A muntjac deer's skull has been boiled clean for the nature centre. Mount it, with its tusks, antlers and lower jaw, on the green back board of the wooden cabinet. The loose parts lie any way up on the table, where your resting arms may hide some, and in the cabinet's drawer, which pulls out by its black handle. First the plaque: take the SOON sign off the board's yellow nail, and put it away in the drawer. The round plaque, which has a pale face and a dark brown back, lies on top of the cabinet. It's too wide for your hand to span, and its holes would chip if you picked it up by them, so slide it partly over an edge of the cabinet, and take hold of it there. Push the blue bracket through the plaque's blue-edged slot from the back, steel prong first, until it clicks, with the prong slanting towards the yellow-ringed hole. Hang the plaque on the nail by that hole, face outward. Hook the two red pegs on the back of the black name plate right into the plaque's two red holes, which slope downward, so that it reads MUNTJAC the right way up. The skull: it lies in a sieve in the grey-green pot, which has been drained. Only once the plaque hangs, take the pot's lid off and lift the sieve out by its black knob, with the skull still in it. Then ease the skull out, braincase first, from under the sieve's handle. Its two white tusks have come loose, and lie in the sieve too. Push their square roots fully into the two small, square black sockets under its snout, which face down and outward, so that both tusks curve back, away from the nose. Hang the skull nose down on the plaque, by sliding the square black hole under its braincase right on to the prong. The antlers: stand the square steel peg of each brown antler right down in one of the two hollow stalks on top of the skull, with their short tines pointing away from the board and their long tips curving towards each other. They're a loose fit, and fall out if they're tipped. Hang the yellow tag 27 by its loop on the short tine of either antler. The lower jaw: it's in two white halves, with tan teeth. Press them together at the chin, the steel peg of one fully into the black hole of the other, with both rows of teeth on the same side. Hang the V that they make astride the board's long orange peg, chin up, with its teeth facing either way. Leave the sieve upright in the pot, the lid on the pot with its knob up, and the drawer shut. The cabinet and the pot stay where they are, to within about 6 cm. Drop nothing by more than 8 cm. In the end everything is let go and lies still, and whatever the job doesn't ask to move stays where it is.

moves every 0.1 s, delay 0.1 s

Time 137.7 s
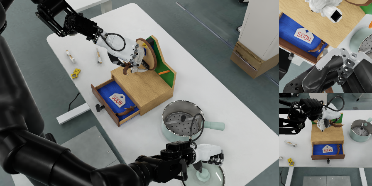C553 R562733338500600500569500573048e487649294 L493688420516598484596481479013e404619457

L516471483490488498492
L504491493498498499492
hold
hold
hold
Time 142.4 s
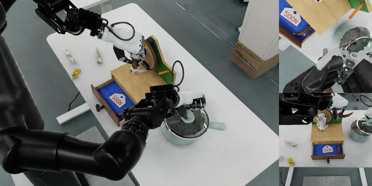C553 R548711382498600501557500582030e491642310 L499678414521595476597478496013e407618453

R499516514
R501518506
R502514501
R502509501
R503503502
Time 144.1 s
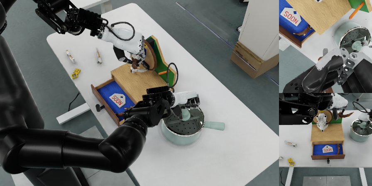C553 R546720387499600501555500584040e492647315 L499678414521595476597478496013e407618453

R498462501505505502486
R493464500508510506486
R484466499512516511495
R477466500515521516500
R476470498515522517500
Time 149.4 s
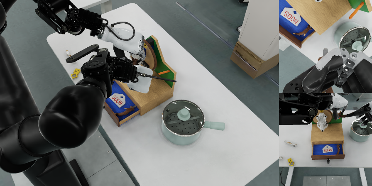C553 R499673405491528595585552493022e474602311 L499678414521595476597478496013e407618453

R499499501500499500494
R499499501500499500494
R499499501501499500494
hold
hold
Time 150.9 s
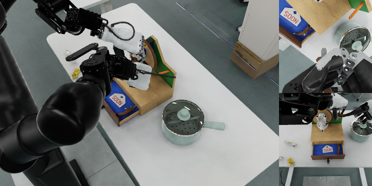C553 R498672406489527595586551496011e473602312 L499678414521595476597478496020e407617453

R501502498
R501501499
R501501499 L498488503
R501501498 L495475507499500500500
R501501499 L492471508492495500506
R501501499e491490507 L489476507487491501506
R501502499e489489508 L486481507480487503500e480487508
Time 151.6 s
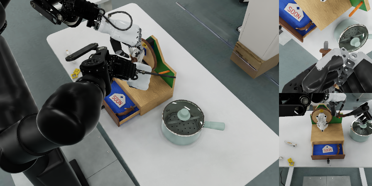C553 R499673405489528595585552495011e473601313 L496670416520593469598479502022e402615455

R498496503 L484482507474483504500e477487509
R500498506495491493494 L484483509475482503500
R501498511491482487494 L484486507475482503500
R502496515490478484494 L484490506474483504500
R502497515489477483494e486490527 L484493506474483504500e478495509
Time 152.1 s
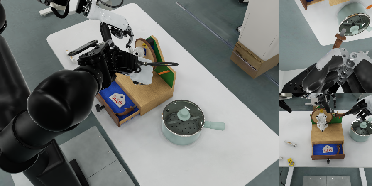C553 R499671409476537590591540508011e469598318 L487663418529573437593496537023e392612462

R502497515489477483494e485491528 L483498506474483504500e477494508
R499494518489476482494 L483500507475483504500
R501495517489476482494 L483506507475483504500
R501496517489476482494 L483511506474483504500
R502497516489477483494 L483517505474483505500e482509511
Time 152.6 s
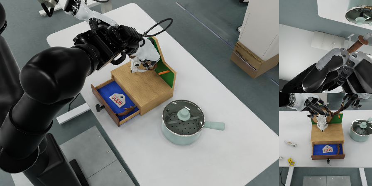C553 R499668417457564564589515544011e464595330 L478663420547540421576527559023e382615468

R501498516489477483494 L483521505474483505500e483509509
R502498516489477483494 L483526506475483505500
R501498516489477483494 L482531506474483505500
R501498517489477483494 L482535505474483505500
R501498517489476483494 L482538505474483505500
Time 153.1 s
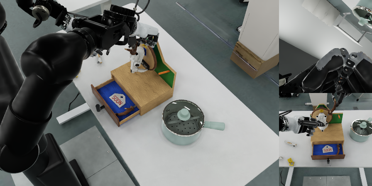C553 R499666425461587530564502577011e461597340 L470675422570506428554562558023e374624475

R501499518488475482494e499510520 L482540505473483505500
R500500519487473481494e499512521 L481540505473483505500
R500505517490478485494 L483536503476485505500e493522504
R499508515493484489494 L485532503479487505500e496516502
R499516511496491494494 L491518502489493503500
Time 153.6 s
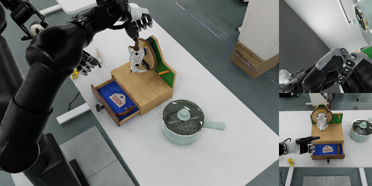C553 R500665433485599498526506596011e459601350 L462693424588484455534587535023e369639479

R499523509498496498494 L496507500497499502500
R500517503e509509503
R500507501e507505499
R504501499
R504500499
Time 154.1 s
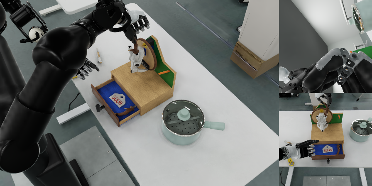C553 R498671436488599494519508598011e460604353 L460697424589483459531590530023e368642479

R502500500
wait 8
R501501500501500500494
R501501501502500501494
R501501501502500502494
R501501501
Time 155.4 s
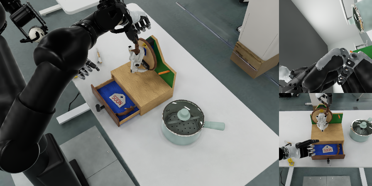C553 R500672436488599496520507598011e461605353 L460697424589483459531590530023e368641479

R500501501e509505497
R500501501e509505497
R504503498
R502502500
R500501501
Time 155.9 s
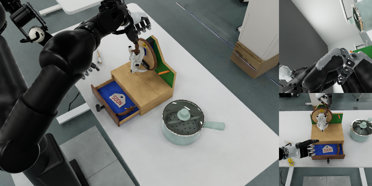C553 R500673437487599497520506598011e464606352 L460697424589483459531590530023e368641479

R500502501
R499502501
R498502501e507505498
R498502501e508505498
R502504498
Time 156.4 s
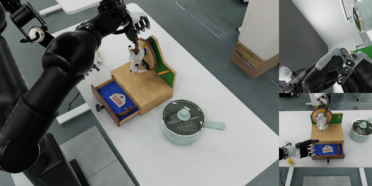C553 R499673438488599497519505598011e465607352 L460697424589483459531590530023e368641479

R501504499
R500500500
hold
hold
hold
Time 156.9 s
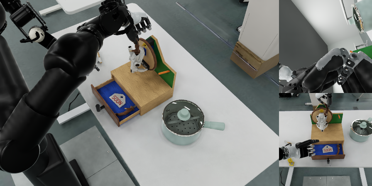C553 R500673437487599497520506598011e466607351 L460697424589483459531590530024e368641479

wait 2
R500499499
R500499498501499500494
R500498498
R501496498501499501494
R501496499
R501498500
Re506503496
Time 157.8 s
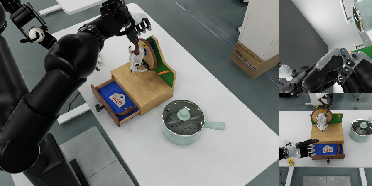C553 R500673436486599497518506598011e467607350 L460697424589483459531590530024e368641479

R500500500e507504496
R503502498
R502502499
R500502501
R500502501
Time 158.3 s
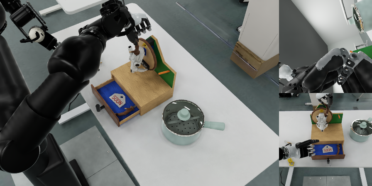C553 R500674437486599497518505598011e468608349 L460697424589483459531590530024e368641479

R500502501
R499502501
R499502501
R499503501
R499503501
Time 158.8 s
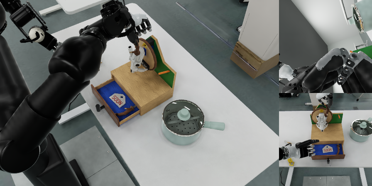C553 R500675437486599498519505598011e469609350 L460697424589483459531590530024e368641479

R499503501e505505499
R499503501e506505499
R501504499
R501503500
R500503500
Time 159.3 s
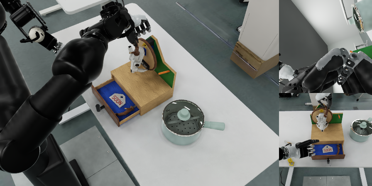C553 R499676437486599497518505598011e470610350 L460697424589483459531590530024e368641479

R500503500
R500503501
R499503501
R499502501
hold
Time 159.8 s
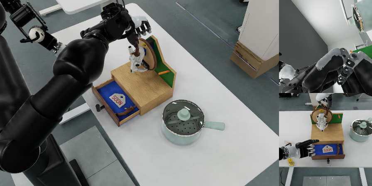C553 R500677437486599497519505598012e470611350 L460697424589483459531590530024e368641479

hold
hold
R499500500500500500521
R499500500500500500521
R499500500500500500510
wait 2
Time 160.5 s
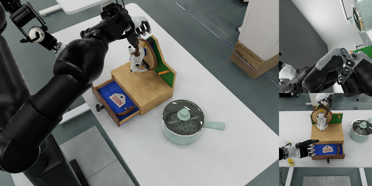C553 R500677437486599497519505598021e470611350 L460697424589483459531590530024e368641479

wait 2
R503487500
R505475500
R514481495501499496508
R521494489501498493508
R532512478501497490505
R540522472502496487500
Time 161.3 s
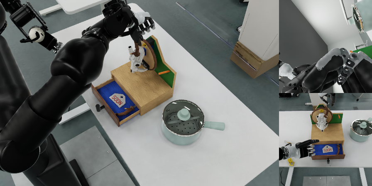C553 R506672435494600498515503599025e471609346 L460697424589483459531590530024e368641479

R523534465504493491500
R504538464506489495500e525509459
R492541465504487498500e523514463
R488543468504488499500
R485545475502487499500
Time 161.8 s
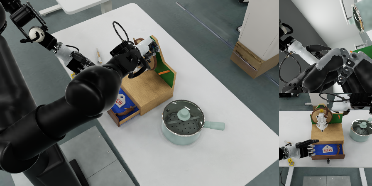C553 R511690420510599506495494600025e480613332 L460697424589483459531590530024e368641479

R483546479500486500500
R481548485498486500500
R480550489497486499500
R471554489495483501500
R464557485493481503500
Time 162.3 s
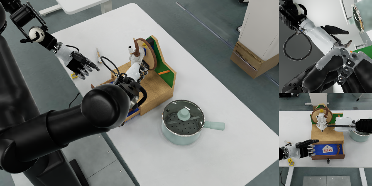C553 R501713412511599508468496595025e486623330 L460697424589483459531590530024e368641479

R469551486493485503500
R476543489495489502500
R487536494498494501500e504526508
R494534496
R497521498
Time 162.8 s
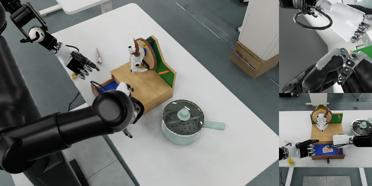C553 R490735407508600502449502586025e488635335 L460697424589483459531590530024e368641479

R497508498
hold
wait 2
R501510499499499500500
R501520499
R498521499
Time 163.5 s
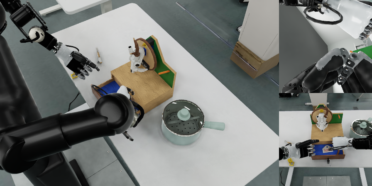C553 R490741406507600502449502586025e488640337 L460697424589483459531590530024e368641479

R497517499
R498510499499499501471
R499504499499499501471
R500501500500500500492
R500501500500500500492
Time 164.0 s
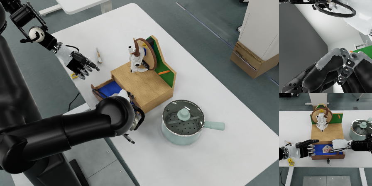C553 R490746406506600501448503585014e488645338 L460697424589483459531590530024e368641479

R499501499500500500492
hold
hold
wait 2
R499494498
R497486497
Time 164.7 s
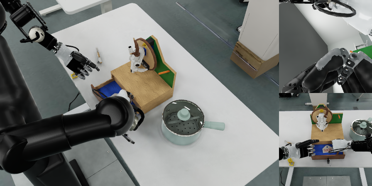C553 R489746406506600501448502585014e488644338 L460697424589483459531590530024e368641479

R499475499
R502468500
R504464501499503499492
R506463502498505499492
R508460504496511499492 Le505495499
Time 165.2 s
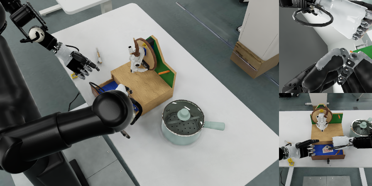C553 R488733405506600498450504587013e488633335 L460697424589483459531590530024e369641479

R511459504494518499492 Le505494499
R512458504491521499492 L508502495501500499500
R514459504489524499492 L516504490
R513458506490524499492 L531508482500501497500
R513459506489524499492 L543511476500501496500
